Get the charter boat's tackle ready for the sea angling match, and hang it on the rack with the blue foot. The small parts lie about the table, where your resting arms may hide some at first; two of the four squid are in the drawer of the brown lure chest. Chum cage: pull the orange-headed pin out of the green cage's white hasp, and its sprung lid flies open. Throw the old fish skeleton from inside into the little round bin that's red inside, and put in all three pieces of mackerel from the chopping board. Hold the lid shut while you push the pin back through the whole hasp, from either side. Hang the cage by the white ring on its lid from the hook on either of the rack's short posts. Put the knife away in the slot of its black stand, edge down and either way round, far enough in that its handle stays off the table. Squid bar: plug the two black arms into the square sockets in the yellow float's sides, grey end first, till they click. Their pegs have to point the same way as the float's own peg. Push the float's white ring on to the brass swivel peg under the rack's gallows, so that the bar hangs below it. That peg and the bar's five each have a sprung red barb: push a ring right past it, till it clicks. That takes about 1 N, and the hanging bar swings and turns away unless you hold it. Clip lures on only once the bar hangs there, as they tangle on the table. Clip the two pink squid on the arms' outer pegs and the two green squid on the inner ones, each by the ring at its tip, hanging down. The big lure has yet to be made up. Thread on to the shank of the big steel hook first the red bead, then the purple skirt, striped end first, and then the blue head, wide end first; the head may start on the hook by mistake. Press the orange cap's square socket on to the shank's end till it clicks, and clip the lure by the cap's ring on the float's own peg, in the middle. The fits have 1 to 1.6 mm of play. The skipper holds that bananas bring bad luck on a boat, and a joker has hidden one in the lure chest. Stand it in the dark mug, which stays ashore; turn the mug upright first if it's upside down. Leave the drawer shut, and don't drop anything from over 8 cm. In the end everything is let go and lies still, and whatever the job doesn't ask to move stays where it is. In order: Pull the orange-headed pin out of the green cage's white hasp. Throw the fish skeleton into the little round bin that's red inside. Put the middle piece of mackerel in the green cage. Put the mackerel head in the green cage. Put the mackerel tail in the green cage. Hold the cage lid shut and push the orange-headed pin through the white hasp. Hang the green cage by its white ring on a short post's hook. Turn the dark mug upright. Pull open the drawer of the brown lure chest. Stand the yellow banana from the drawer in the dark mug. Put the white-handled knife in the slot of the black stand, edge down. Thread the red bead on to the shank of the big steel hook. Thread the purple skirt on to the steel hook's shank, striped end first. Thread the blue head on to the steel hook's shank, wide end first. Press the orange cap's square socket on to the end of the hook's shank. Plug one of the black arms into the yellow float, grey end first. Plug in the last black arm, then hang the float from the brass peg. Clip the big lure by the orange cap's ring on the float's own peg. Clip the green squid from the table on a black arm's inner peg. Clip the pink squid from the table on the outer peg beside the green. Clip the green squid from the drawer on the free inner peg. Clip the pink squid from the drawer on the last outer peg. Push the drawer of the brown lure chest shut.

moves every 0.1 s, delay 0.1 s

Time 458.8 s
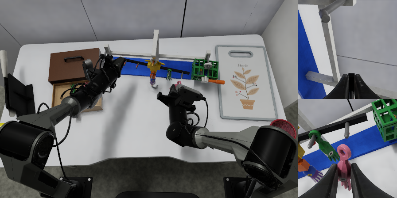C566 R517676338503539592589542480015 L466668366541529586508404528007

R502499504
hold
hold
hold
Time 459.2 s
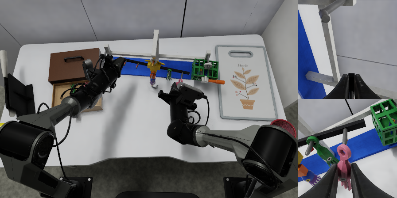C566 R518675339503538592588542480015 L466668366541529586508404528007

hold
R500501501
R500501502
R500501504
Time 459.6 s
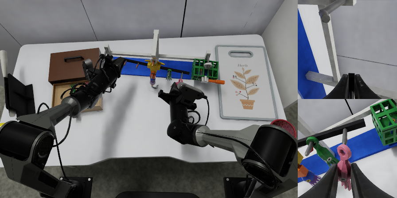C566 R518675339503538592588543479015 L466668366541529586508404528007

R501502505
R501502505
R502501506
R503501507
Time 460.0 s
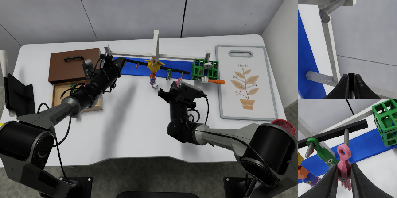C566 R517676340502538592588543481015 L466668366541529586508404528007

R505502508
R506503509
R507503510
R500500500500500500490
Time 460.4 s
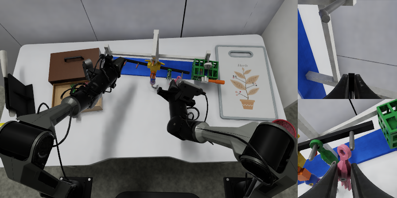C566 R516676343500538592588543482015 L466668366541529586508404528007

R500500500
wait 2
R499499494
R498499488
R501498484
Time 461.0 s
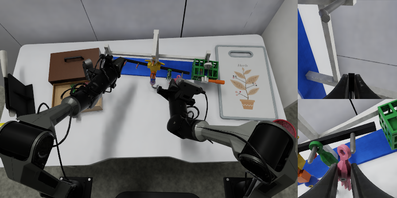C566 R516676342500538592588543482015 L467668366541529586508404528007

R504498480
R508497482
R508496485
R508496491
